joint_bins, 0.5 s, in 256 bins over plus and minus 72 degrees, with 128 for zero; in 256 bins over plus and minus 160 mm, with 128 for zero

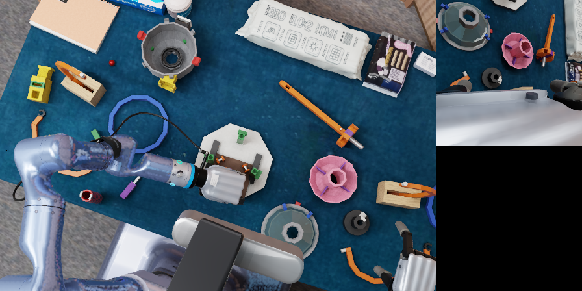R joints 1 -55 2 -107 -92 89 3, 308 -385 234, 39 51 -76, 89 2 46, 99, tips -22 47 137, -29 165 135, -29 84 76, -47 87 73, -63 88 64. L joints -69 -89 3 -77 115 44 -2, 307 0 57, -25 -1 -97, 4 -100 0, 41, tips 33 78 135, 38 138 133, 36 85 76, 53 87 71, 71 91 66. Camera 214 -22 1363, 16 6 -99, 35 -94 0

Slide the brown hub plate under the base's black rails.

128 128 128 128 128 128 128 255 128 128 128 128 128 128 128 128 128 128 128 128 128 128 128 131 116 131 145 132 133 123 126 128 128 128 128 128 128 128 128 128 128 128 128 128 128 128
